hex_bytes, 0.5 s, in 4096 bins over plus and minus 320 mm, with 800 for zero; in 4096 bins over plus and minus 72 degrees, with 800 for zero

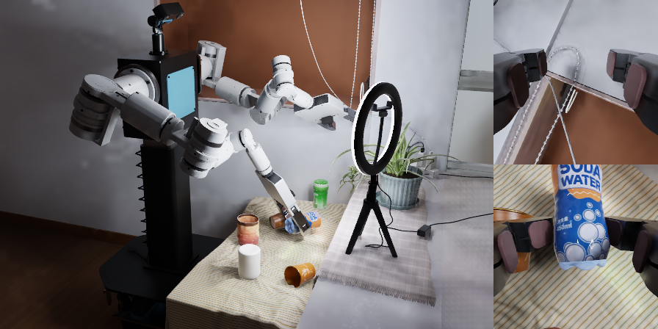R 200 903 1774, 45 87 22, 40 2 -92, 47. L 404 571 2058, 62 44 65, -79 36 50, 102. Camera 943, 0 34 94, 100 0 0

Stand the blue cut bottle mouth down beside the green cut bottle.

8687E675B800800800B37800800800800800800021
